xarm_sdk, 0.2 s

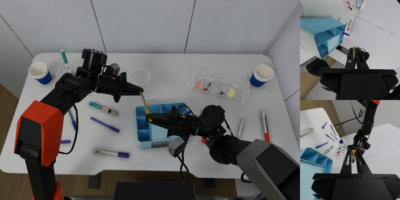R 256 5 243, 15 99 0, 26 -4 96, 11. L 357 40 218, 3 -92 -39, 33 -36 87, 7. Camera 5 -5 853, 45 1 -89, 1 -100 -1
right.set_servo_cartesian([255.9, 4.7, 243.4, 90.3, -15.5, 171.0])
right.set_gripper_position(90)
left.set_servo_cartesian([356.8, 39.5, 218.4, 114.4, 17.4, 9.3])
left.set_gripper_position(58)

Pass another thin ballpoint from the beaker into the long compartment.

right.set_servo_cartesian([255.9, 4.7, 243.3, 90.0, -15.9, 171.1])
right.set_gripper_position(0)
left.set_servo_cartesian([356.8, 39.5, 218.3, 114.1, 17.1, 9.2])
left.set_gripper_position(222)
